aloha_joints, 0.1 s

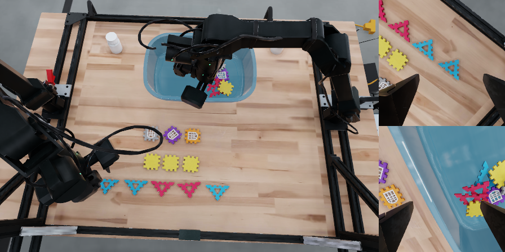R joints -4 128 118 -77 3 18, 41 -24 117, 5 6 -100, 92 -39 3, 79. L joints -45 90 73 -59 3 5, -247 247 148, -19 -16 -97, -61 79 -1, 79. Camera -308 5 778, 32 1 -95, 4 -100 1
[-0.787, 1.568, 1.281, -1.038, 0.060, 0.086, 0.99, -0.070, 2.239, 2.051, -1.350, 0.048, 0.322, 0.99]

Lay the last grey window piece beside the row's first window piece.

[-0.787, 1.568, 1.281, -1.038, 0.060, 0.086, 1.00, -0.188, 2.299, 2.045, -1.327, 0.047, 0.542, 1.00]
